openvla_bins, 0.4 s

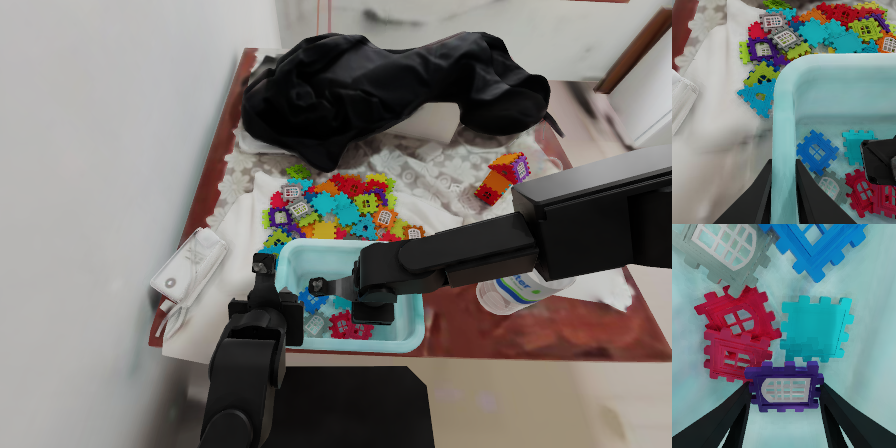R 60 154 569, -2 51 86, 4 -86 51, 52. L -94 115 496, 2 -26 97, 100 4 -1, 16. Base. Camera 609, 1 -50 -87

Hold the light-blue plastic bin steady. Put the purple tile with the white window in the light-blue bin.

129 127 132 129 128 129 121 128 128 128 128 128 128 28 128 128 128
